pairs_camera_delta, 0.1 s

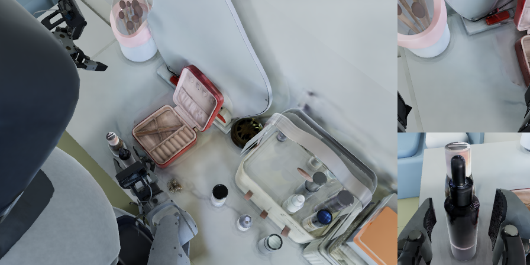R -198 60 990, -57 -77 30, 82 -53 21, 56. L -261 -216 938, 71 -16 69, 50 81 -32, 121. Camera 1021, 0 -36 -93

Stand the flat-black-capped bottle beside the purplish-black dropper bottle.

R: position x=+15 y=+18 z=-15 rotation rx=+0.0 ry=-0.1 rz=+0.0 grip=+1
